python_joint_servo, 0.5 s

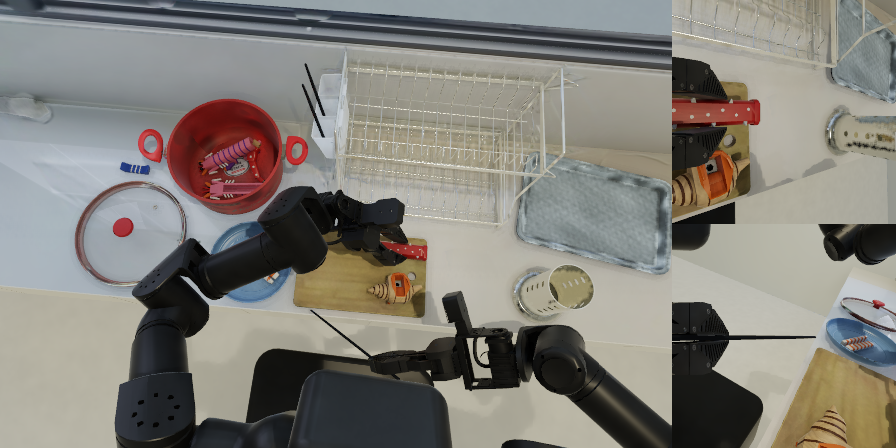R joints 16 -69 14 -138 -104 51 3, 144 -49 86, -19 83 -52, 42 -41 -81, 5. L joints -43 27 -53 -114 4 62 -60, 392 -76 82, 0 -63 -78, -100 1 0, 32. Camera 147 35 1019, 29 4 -96, 13 -99 0
right.servo_j([0.273, -1.204, 0.249, -2.416, -1.819, 0.895, 0.061])
right.gripper.move(0.005)
left.servo_j([-0.755, 0.475, -0.927, -1.991, 0.078, 1.088, -1.041])
left.gripper.move(0.032)

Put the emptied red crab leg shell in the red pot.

right.gripper.move(0.000)
left.servo_j([-0.485, 0.831, -0.634, -2.248, 0.202, 0.876, -1.033])
left.gripper.move(0.000)
